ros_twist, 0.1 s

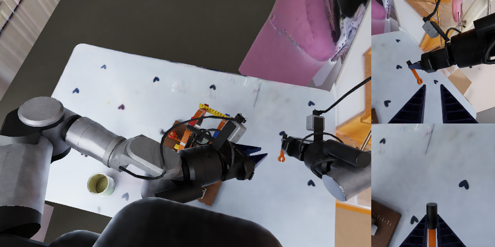R 451 -280 153, 55 28 -79, 16 -96 -23, 13. L 339 -165 315, 50 -79 -35, -65 -61 46, 22. Camera 140 -12 915, 36 8 -93, 23 -97 0

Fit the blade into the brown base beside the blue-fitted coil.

right_twist: {linear: {x: -0.046, y: 0.043, z: 0.137}, angular: {x: 0.40, y: -0.41, z: 0.04}}
right_gripper: {position: 0.000}
left_twist: {linear: {x: 0.000, y: 0.000, z: 0.000}, angular: {x: 0.00, y: 0.00, z: 0.00}}
left_gripper: {position: 0.022}
